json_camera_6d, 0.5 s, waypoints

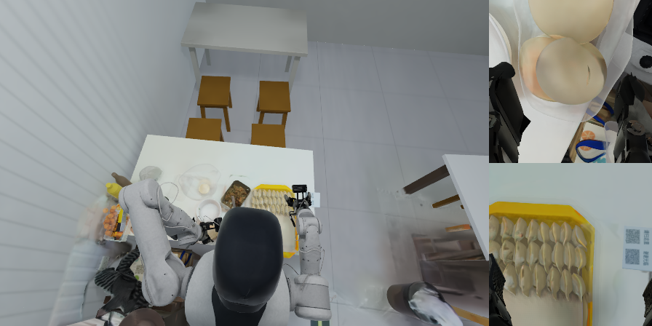R 280 171 1208, -2 -46 89, 100 -3 0, 120. L -188 380 1214, 30 29 91, 25 90 -37, 74. Camera 1364, 2 -46 -89
{"right": {"position": [0.280, 0.171, 1.208], "rotation": [-0.026, -0.889, -0.456, 1.000, -0.031, 0.003], "gripper": 0.120}, "left": {"position": [-0.188, 0.380, 1.214], "rotation": [0.922, -0.336, -0.193, 0.250, 0.896, -0.366], "gripper": 0.074}}

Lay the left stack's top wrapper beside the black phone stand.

{"right": {"position": [0.280, 0.171, 1.208], "rotation": [-0.026, -0.889, -0.456, 1.000, -0.031, 0.003], "gripper": 0.120}, "left": {"position": [-0.190, 0.397, 1.243], "rotation": [0.918, -0.348, -0.192, 0.251, 0.881, -0.401], "gripper": 0.074}}
